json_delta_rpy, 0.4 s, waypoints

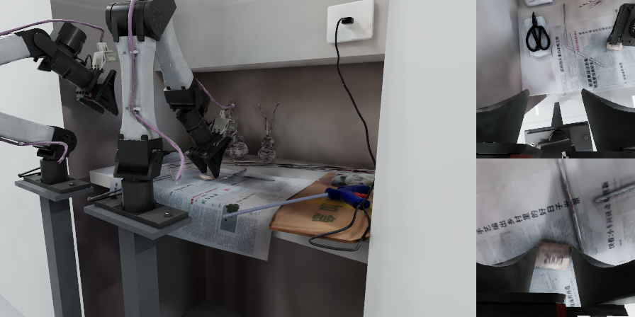R 319 -92 21, 54 -14 -83, -23 -97 2, 57. L 163 160 202, 82 -12 -56, -15 -99 0, 87. Camera -408 -727 258, 79 58 -20, 59 -81 0

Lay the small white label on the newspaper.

{"right": {"position": {"x": 6.2, "y": 1.9, "z": 8.2}, "rotation": {"roll": 0.1, "pitch": -1.6, "yaw": -0.3}, "grip": 0.52}, "left": {"position": {"x": -0.1, "y": -0.5, "z": 0.0}, "rotation": {"roll": -0.1, "pitch": -0.1, "yaw": 0.3}}}
